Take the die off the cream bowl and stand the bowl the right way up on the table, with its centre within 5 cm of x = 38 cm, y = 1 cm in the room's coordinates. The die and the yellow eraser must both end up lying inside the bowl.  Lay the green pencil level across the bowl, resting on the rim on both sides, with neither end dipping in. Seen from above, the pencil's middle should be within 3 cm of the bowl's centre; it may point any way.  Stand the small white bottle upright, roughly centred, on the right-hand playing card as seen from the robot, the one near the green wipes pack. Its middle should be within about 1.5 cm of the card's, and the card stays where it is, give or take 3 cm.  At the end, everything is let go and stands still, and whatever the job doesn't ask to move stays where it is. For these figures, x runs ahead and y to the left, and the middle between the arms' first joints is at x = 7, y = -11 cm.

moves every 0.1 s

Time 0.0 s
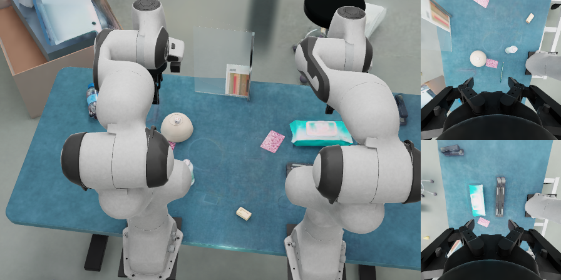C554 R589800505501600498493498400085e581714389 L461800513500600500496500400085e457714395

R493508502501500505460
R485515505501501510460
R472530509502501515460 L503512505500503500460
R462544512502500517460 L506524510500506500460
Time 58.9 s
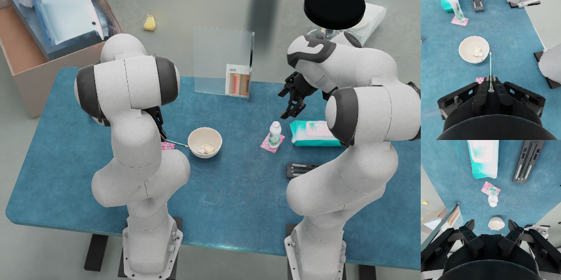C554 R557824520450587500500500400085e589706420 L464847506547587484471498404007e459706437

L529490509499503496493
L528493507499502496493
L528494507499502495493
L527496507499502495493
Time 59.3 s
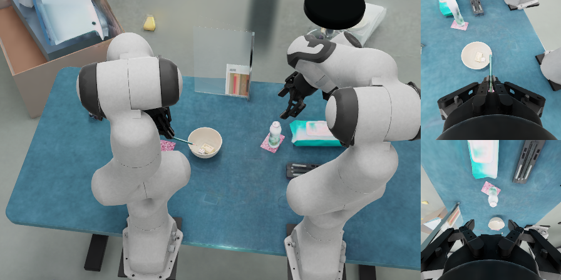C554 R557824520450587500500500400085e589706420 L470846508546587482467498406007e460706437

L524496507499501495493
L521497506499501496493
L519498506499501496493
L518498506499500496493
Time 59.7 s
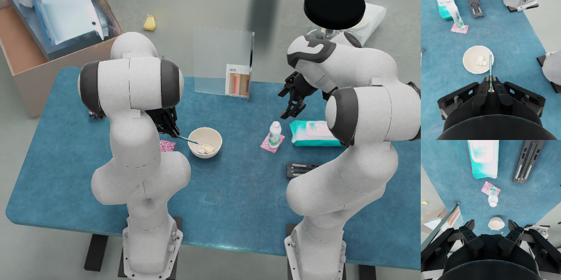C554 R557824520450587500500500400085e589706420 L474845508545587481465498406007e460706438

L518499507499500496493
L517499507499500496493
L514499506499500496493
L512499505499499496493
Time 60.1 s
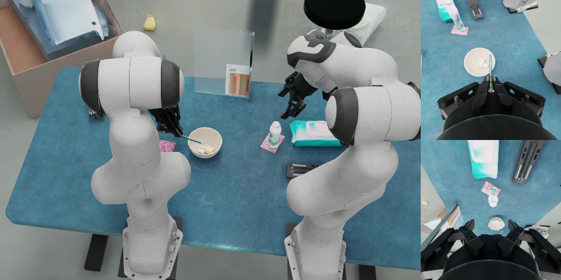C554 R557824520450587500500500400085e589706420 L476845509545587480464498407007e460706438

L510499505499499496493
L509499505499499496493
L509499505499499496493
L509499504499499496493
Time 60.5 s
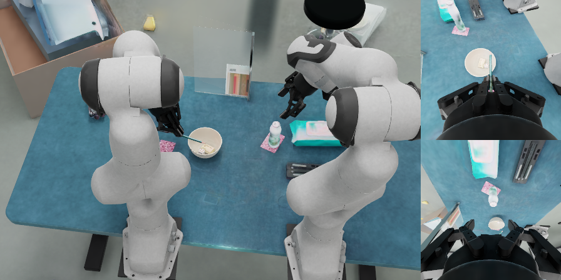C554 R557824520450587500500500400085e589706420 L477845510546586480464498407007e460706439

L507499503499499497493
L505499501
L503499500
L501499500
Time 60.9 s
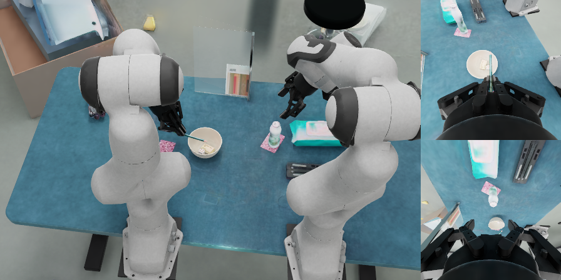C554 R557824521450587500500500400085e589706420 L478845510548585480465497406007e460707440

hold
hold
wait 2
L511500500501504499493
L522500501502507499493
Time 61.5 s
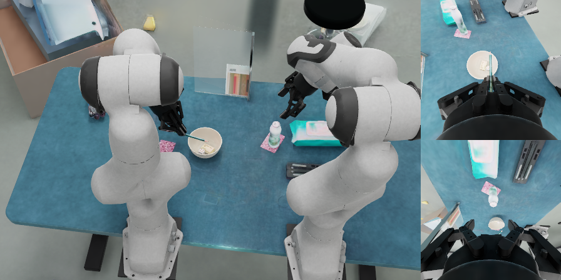C554 R557824521450587500500500400085e589706420 L479845510549585479464498407007e460707441

L539501502502509499493
L551502503502510499493
L545511504502508499493
L533519505502505500493
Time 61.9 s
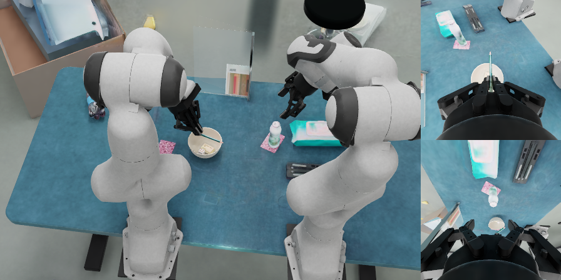C554 R557824521450587500500500400085e589706420 L493845510549584476455500411007e462707443

L513526506
L501529507
L496526507
L496523506
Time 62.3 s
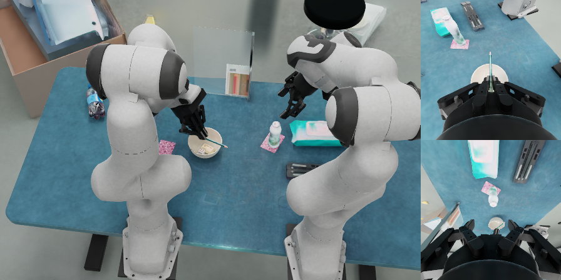C554 R557824521450587500500500400085e589706420 L496851511548584475454500411007e462708450

L497517505
L498513505
L498509505
L499507505
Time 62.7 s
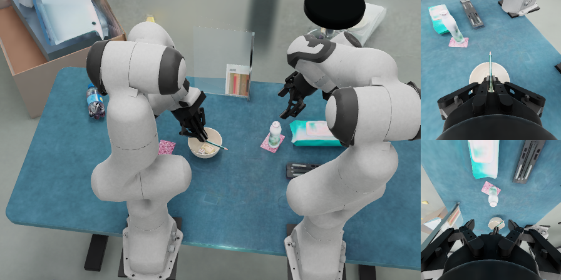C554 R557824521450587500500500400085e589706420 L496854511549583474454500411007e461709453

L498505505
L498504504
L498505504502500502519
L498506504502500502519
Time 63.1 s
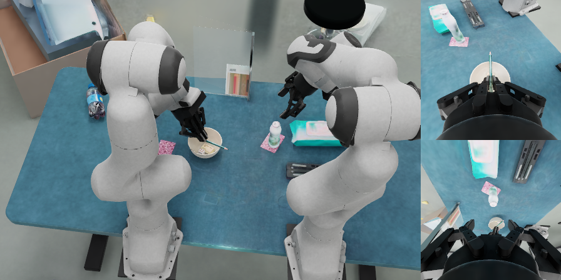C554 R557824521450586500500500400085e589706420 L496855511549584475454500411013e461709454

L499505503502500502518
L499504501501500501509
L494491504
L487479507
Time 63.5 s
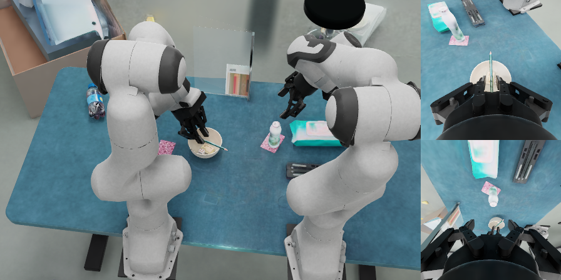C554 R557824521450586500500500400085e589706420 L496855512548584476454501411026e461709453

L477459507
L468440504
L462427499
L460421495
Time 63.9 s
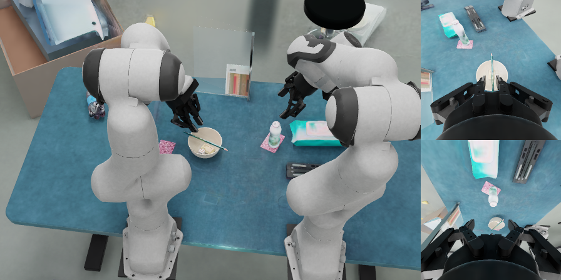C554 R557824521450586500500500400085e589706420 L489841516550583476453503412026e461707444

L464430491499499503540
L469442489499499504540
L478464488498499504540
L486481489497499503540
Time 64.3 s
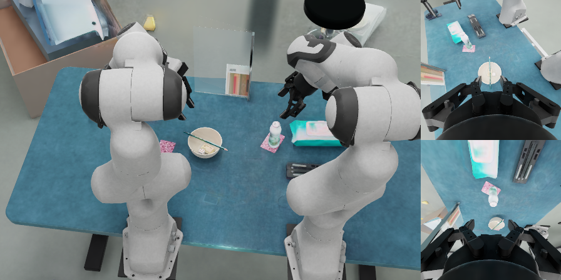C554 R557824521450586500500500400085e589706420 L483825516549584478453505412051e462706430

L490492489497499503538
L491497490496499503530
L491498490496499503521
L491498490496500503512
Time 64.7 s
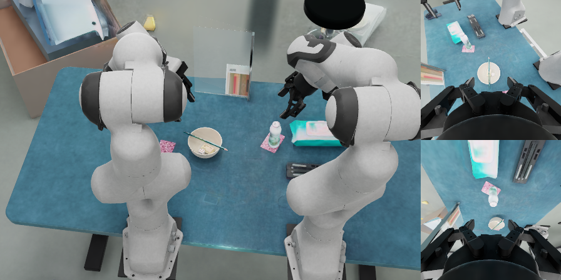C554 R557824521450586500500500400085e589706420 L482825515549584477453503412083e462706429

L492497492498500502500
L494497495
L497497497
L499498498
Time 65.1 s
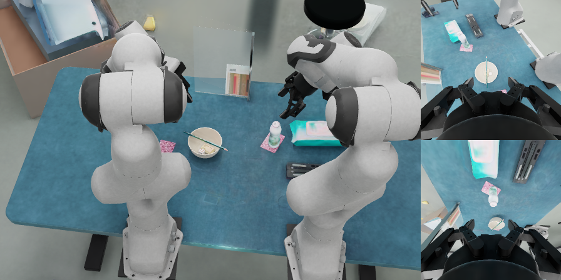C554 R557824521450586500500500400085e589706420 L481824514548584476453501411085e462706428

hold
hold
L500502498
L500502499
